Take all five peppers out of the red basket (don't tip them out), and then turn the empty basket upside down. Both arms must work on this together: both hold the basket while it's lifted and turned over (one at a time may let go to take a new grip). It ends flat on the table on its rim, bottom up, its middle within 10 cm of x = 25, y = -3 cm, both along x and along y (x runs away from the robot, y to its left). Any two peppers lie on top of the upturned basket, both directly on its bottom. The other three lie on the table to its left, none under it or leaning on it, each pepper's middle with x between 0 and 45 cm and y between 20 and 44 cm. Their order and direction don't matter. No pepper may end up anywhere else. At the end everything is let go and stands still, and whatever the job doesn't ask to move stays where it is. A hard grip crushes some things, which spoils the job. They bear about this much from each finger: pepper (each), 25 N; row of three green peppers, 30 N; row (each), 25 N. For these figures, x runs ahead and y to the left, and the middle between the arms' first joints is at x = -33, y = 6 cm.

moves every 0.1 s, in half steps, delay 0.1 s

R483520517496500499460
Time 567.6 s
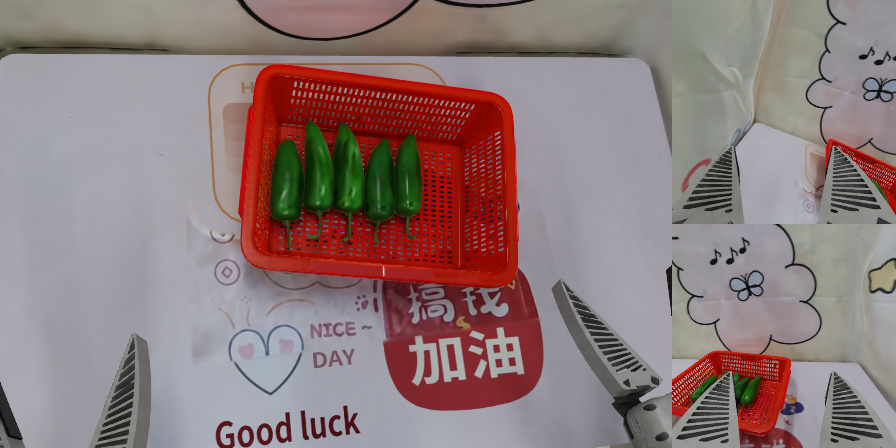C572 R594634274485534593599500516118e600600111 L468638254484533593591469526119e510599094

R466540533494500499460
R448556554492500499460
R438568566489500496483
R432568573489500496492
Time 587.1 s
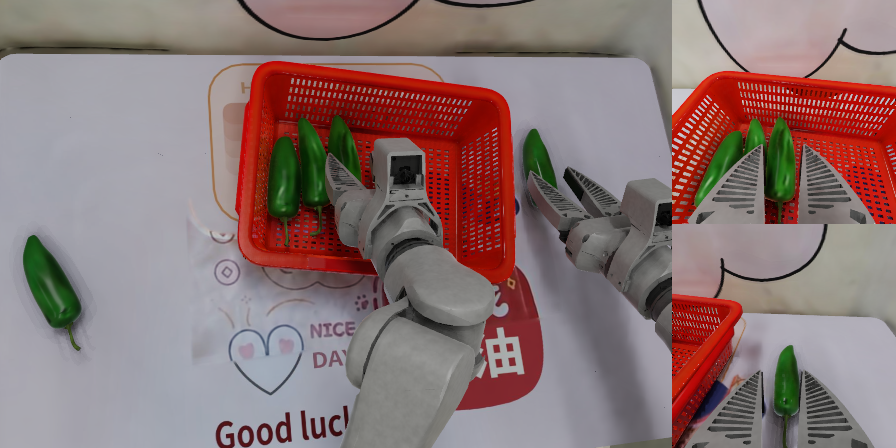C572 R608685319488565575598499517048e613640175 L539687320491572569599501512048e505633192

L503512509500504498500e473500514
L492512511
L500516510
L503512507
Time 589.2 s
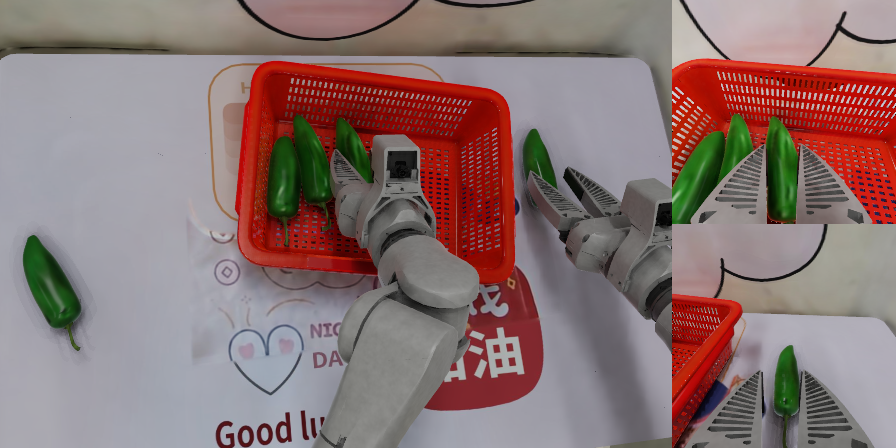C572 R608685319488565575598499517048e613640175 L541694324494572569600499510040e499632197

hold
hold
hold
hold
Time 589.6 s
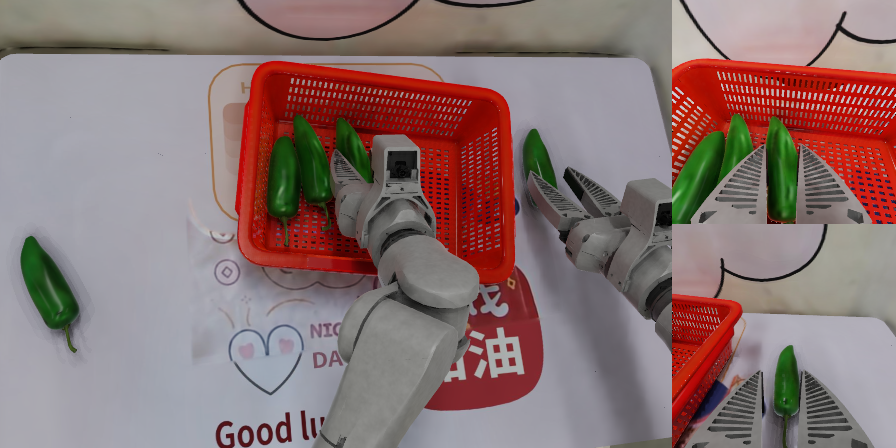C572 R608685319488565575598499517048e613640175 L541694324494572569600499510040e499632197

hold
L501474496508500501495
L500446490516500503507
L497414481528498503500
L494394477534498504500
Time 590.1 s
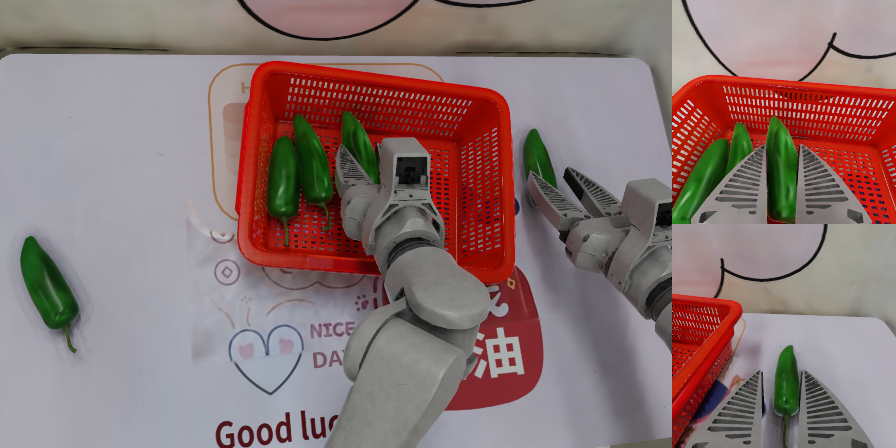C572 R608685319488565575598499517048e613640175 L542688324493568573600500509040e499633195

L456404472532496504500
L417418473526492502500
L390444477518490503500e464518429
L379462481512490502500e469514434
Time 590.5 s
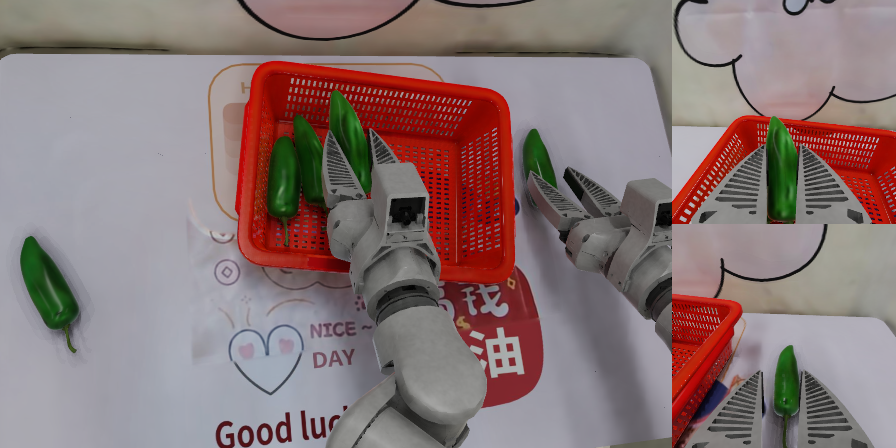C572 R608685319488565575598499517048e613640175 L531666320489548587599499513040e491639180

L380484477506490501500
L379490481504490503500
L377496485502490502500
L379500485500490502500
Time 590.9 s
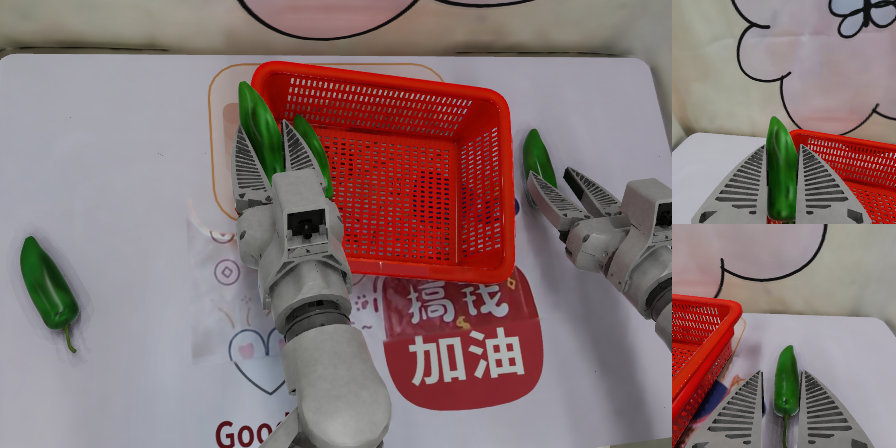C572 R608685319488565575598499517048e613640175 L505661317480543588598500522040e484640170

L381504485500490500500
L382506488500490500500
L380510489498490500500
L382512492496492499500e480496484
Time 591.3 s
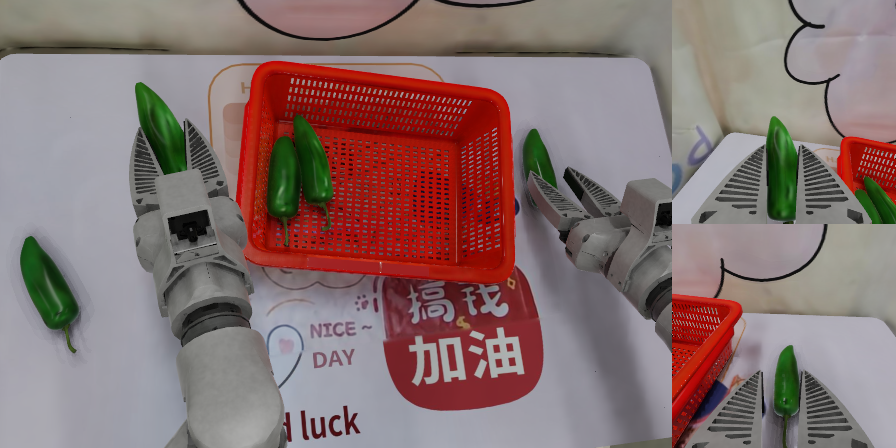C572 R608685319488565575598499517048e613640175 L482661315474543586596500529039e476640164

L384522492492492499500e483496493
L386532490490490496500
L397552498485492493500
L406570504481492493500
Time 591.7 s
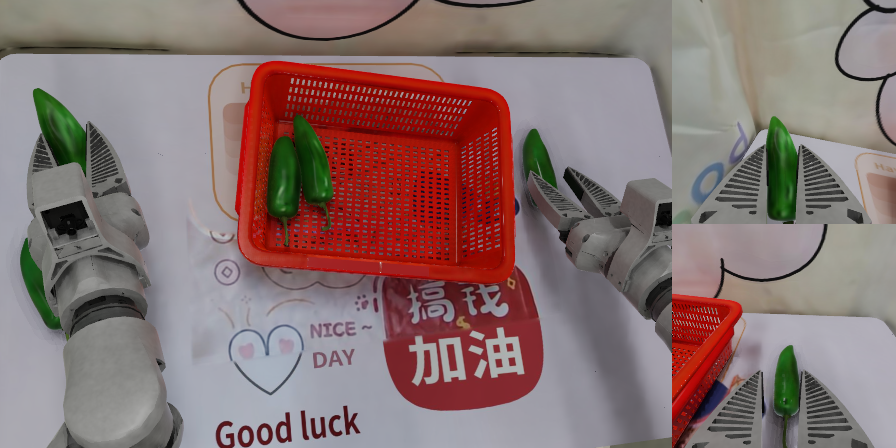C572 R608685319488565575598499517048e613640175 L453667313468548581593500537039e471639164

L443594510473496489500
L477610514468500486500
L493590517473500489500
L497564516481500491500
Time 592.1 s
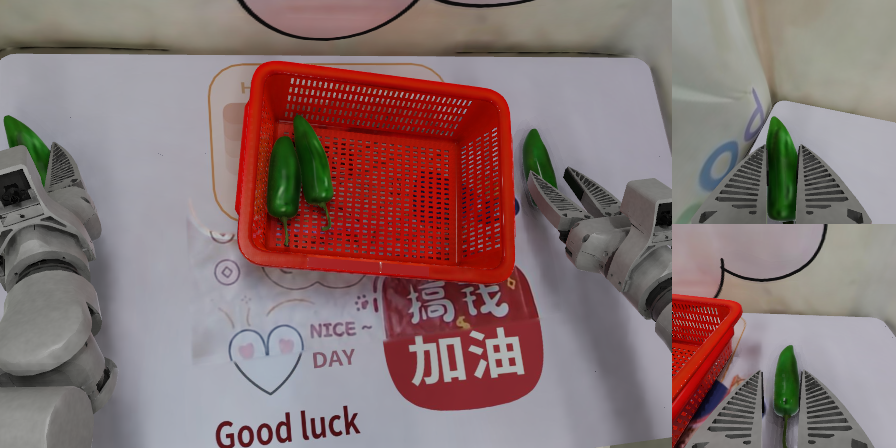C572 R608685319488565575598499517048e613640175 L442687314469565569592501540039e467637174

L502542511489500494500
L503528507493502495500
L503514505
L504506503
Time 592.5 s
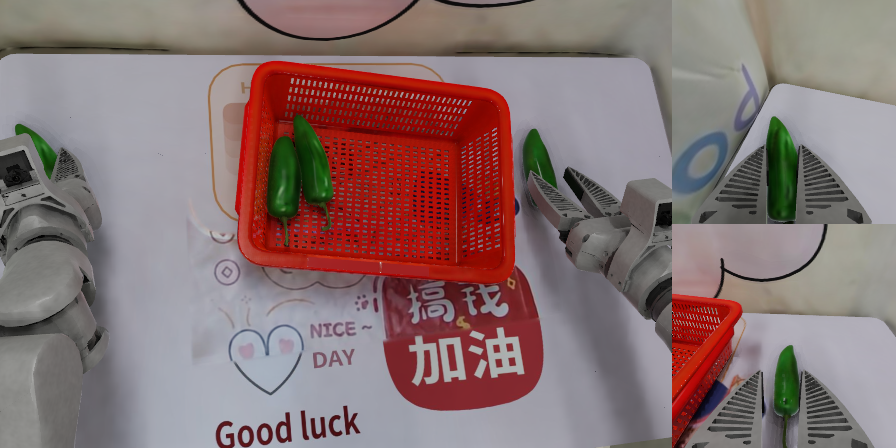C572 R608685319488565575598499517048e613640175 L442695316472572564592501540039e466635181

L502502500
hold
hold
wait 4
L500500498500500500519
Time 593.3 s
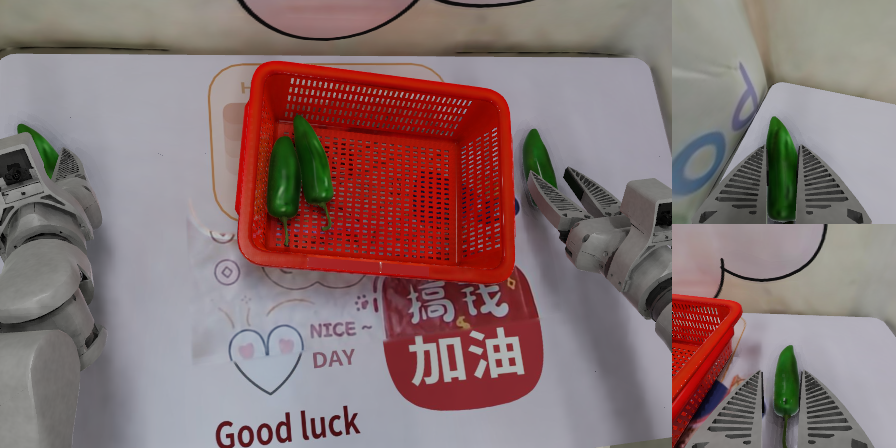C572 R608685319488565575598499517048e613640175 L442695316473572564592500539039e466635181

L500500498500500500519
L503472494508500503511
L504442490517500507500
L509412483524498512500
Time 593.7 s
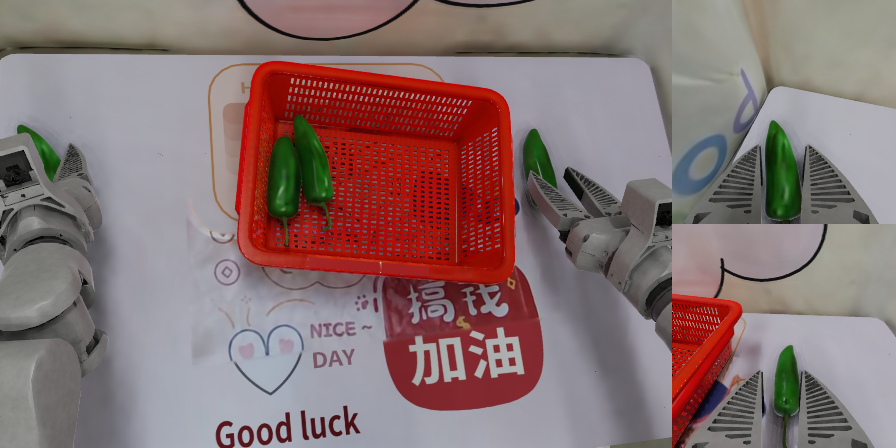C572 R608685319488565575598499517048e613640175 L442693316473571565592500539057e466635180

L514394476530498515500
L549408476529502511500e514510421
L579430475521506510500e520508434
L601454479513508506500
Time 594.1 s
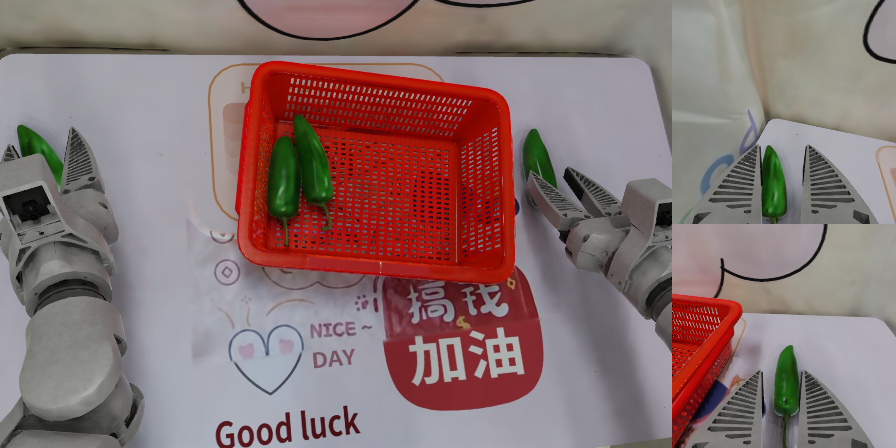C572 R608685319488565575598499517048e613640175 L450672313468553579593500537057e470638165

L606468484510506504500
L612482489506506501500
L613486491504508501500
L613490493504508501500
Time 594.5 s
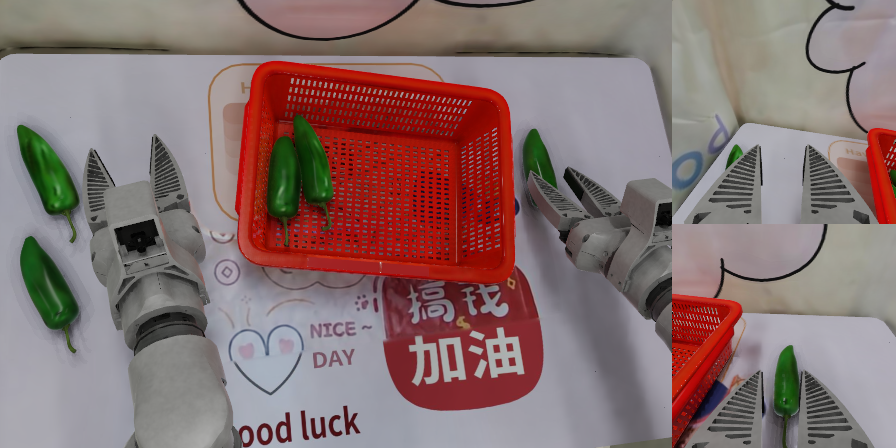C572 R608685319488565575598499517048e613640175 L474666311473547584595500531057e476640161

L611494493502508500500
L611500495500506500500
L612504497498506500500
L613506502496508499500
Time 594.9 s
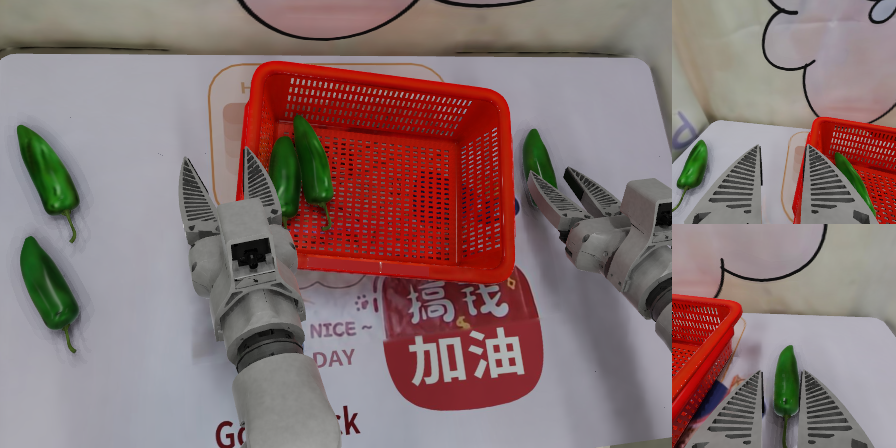C572 R608685319488565575598499517048e613640175 L496666309478547586597500525057e482641162

L611506503496508499500
L608524509488508498500e571496535
L605536514482506497500e579490548
L571560525471504493500
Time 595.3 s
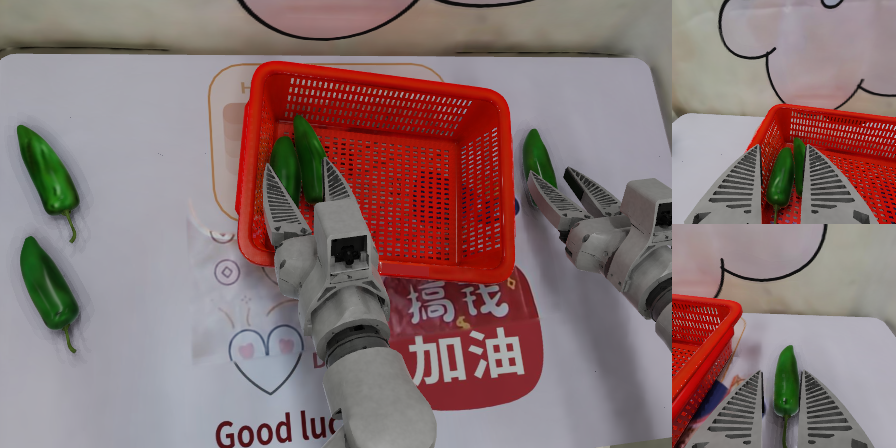C572 R608685319488565575598499517048e613640175 L522671310484553583598501518057e494640169

L526580535461502493500
L505558531468500494500
L512526522483502495500
L506508511494500499500
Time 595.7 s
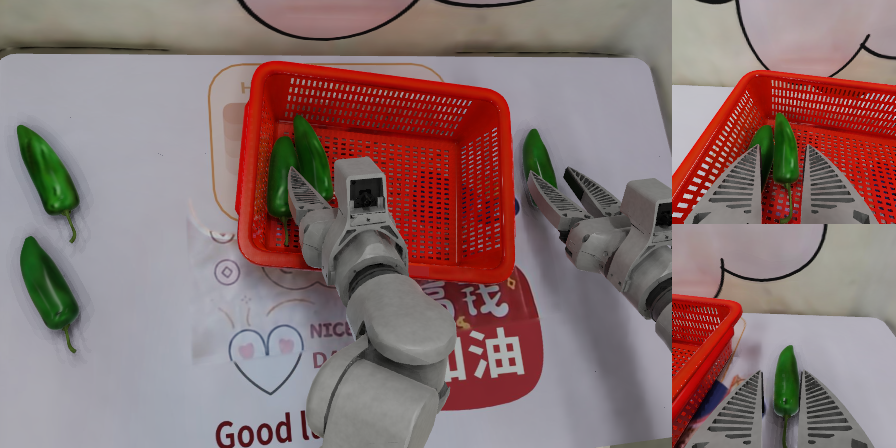C572 R608685319488565575598499517048e613640175 L527685315488571570599500517057e503637183

L503500505
Le493500507
L500496502e493500505
L495496503
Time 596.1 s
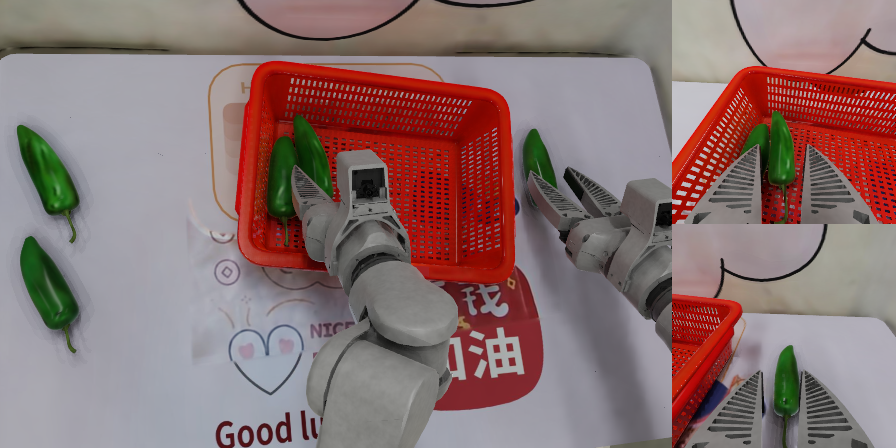C572 R608685319488565575598499517048e613640175 L529685315489572568599500516057e504636186

hold
hold
hold
hold
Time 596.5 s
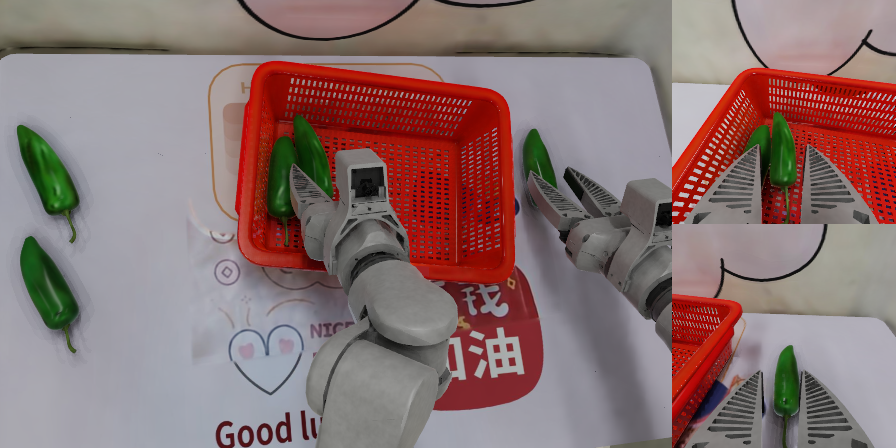C572 R608685319488565575598499517048e613640175 L528685316488572568599500517057e503636186

hold
hold
hold
hold
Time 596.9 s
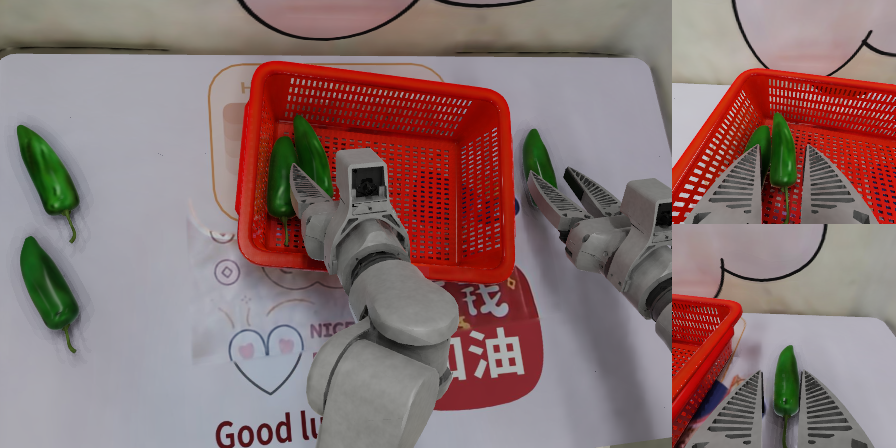C572 R608685319488565575598499517048e613640175 L528685316488572568599500517057e504636186

L506506503498498500491
L511512506498494500491
L511508506
L503508507502496498500
L501512508
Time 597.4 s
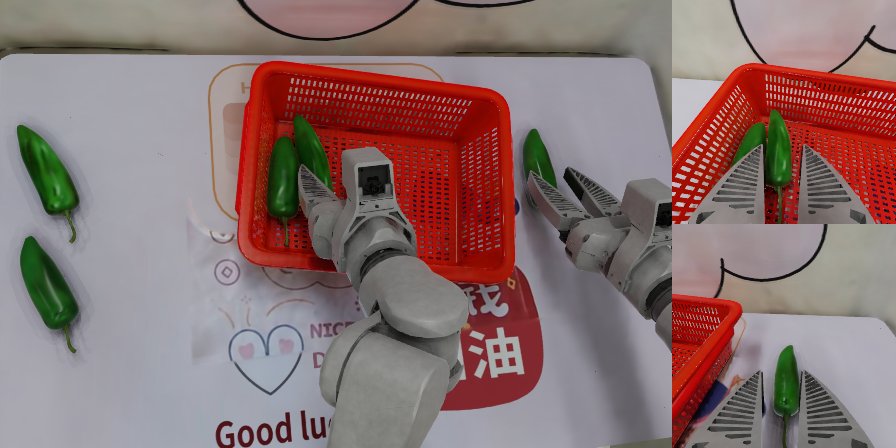C572 R608685319488565575598499517048e613640175 L530687317487573567598500520047e505635187

L501510506e490500510
L501512506e488498512
L498514510
L501512506
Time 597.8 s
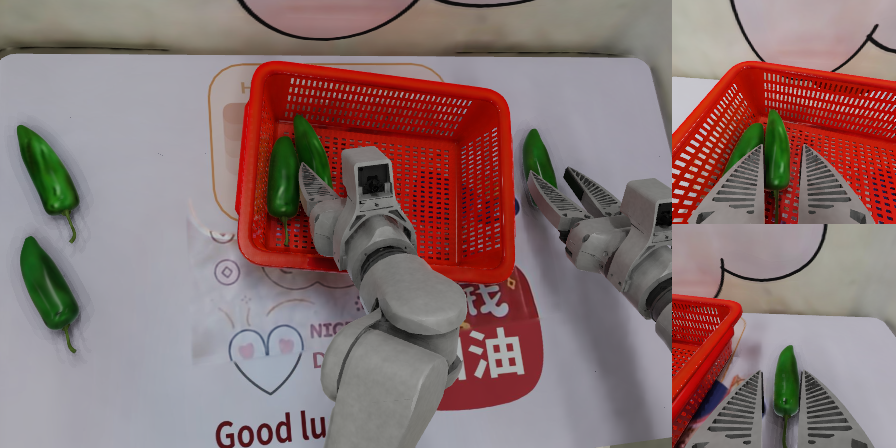C572 R608685319488565575598499517048e613640175 L530689318486572568598500520047e504635188

L505512507
L507516507
L505512507
L503512507
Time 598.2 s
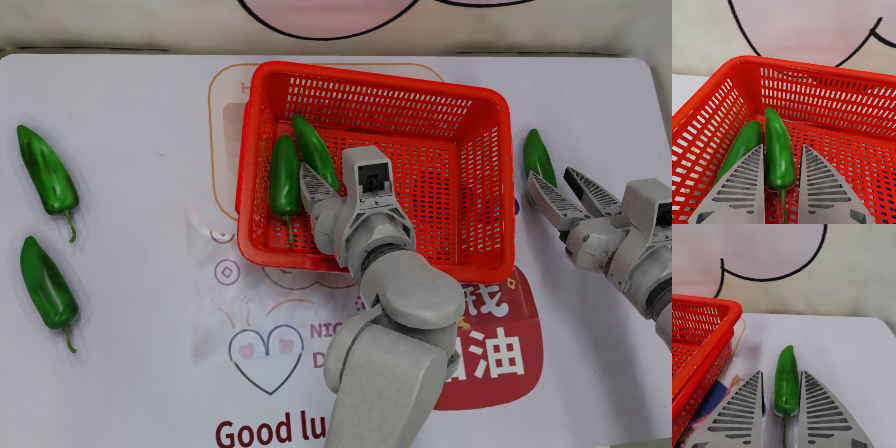C572 R608685319488565575598499517048e613640175 L531692319486572568598500521047e503635190

L501512508
L499508506e490498512
L499502504e492498511
L496500501
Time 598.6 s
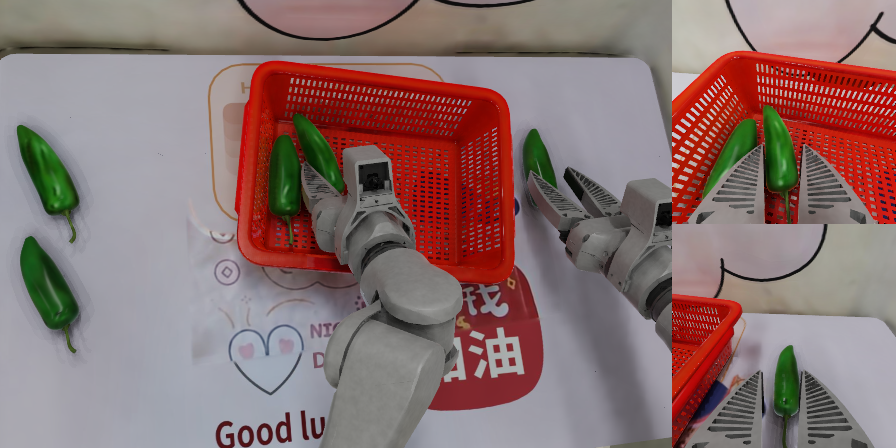C572 R608685319488565575598499517048e613640175 L531694320486572568598499520047e502635191

hold
hold
L500500500498498500495
L500500500498498500495
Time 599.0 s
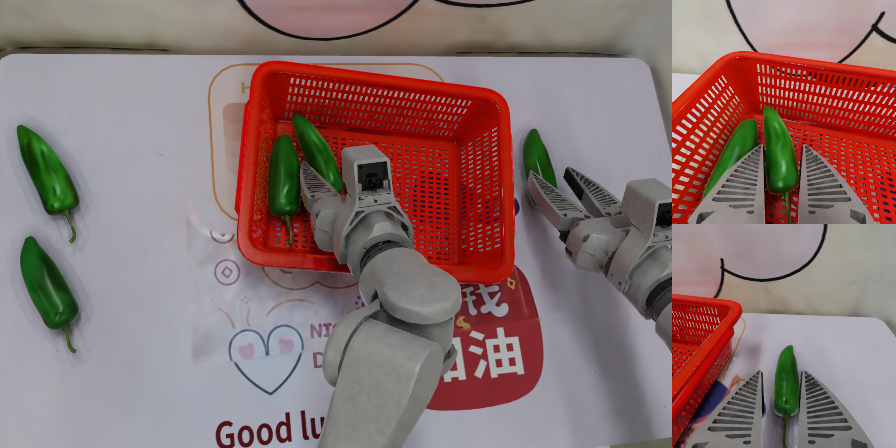C572 R608685319488565575598499517048e613640175 L531694320486572568598500521046e502635191

L502500500500500500495
L500502498500500500495
L500500500500500500495
L500500500500500500495
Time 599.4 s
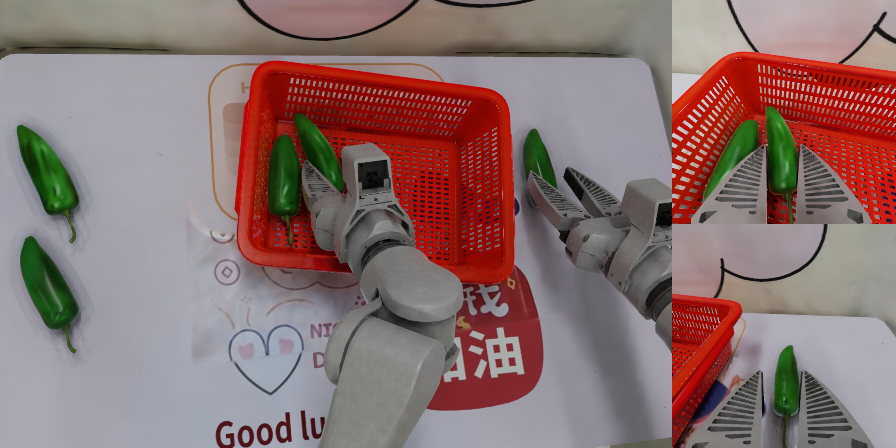C572 R608685319488565575598499517048e613640175 L531694321486572568598500521039e502634191

hold
hold
hold
L500474500508500501495
L500446500515500505495
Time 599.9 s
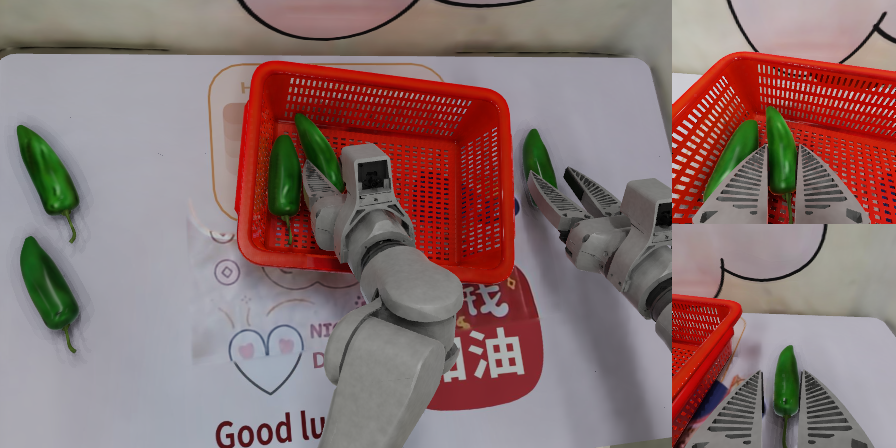C572 R608685319488565575598499517048e613640175 L531693321486572568598500521036e502635190

L494410501527500507495
L488388500535498508507
L452394496533496508500
L420410492529496507500
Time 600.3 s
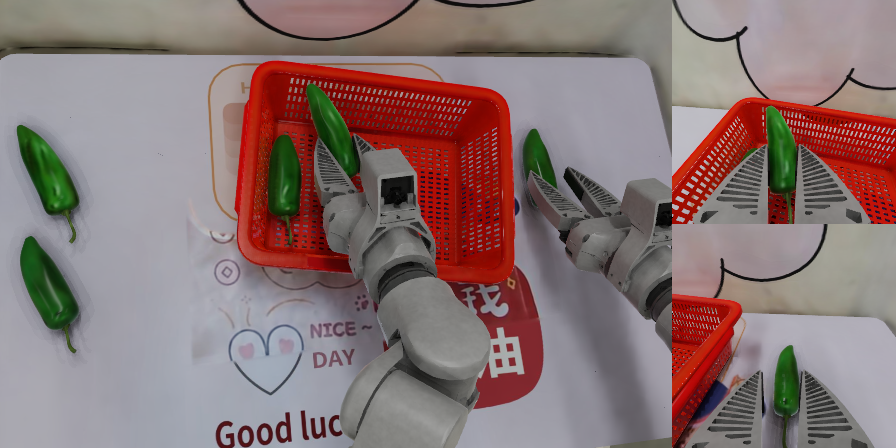C572 R608685319488565575598499517048e613640175 L532677321484558580598499520036e500637185

L390438489521496506500
L379462485513494504500e453512443
L373482486506494503500e460508448
L379494483502496502500
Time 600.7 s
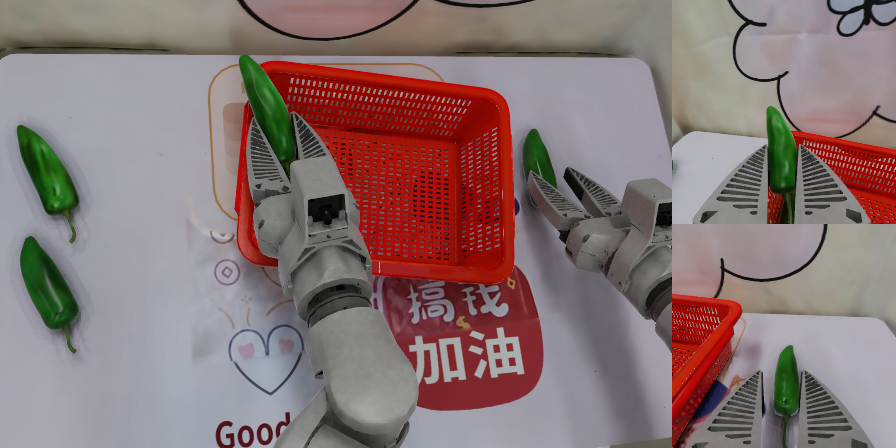C572 R608685319488565575598499517048e613640175 L508661320479544587597499524036e488640173

L375500484500494502500
L377506485
L380518487496496499500
L380526489494496501500
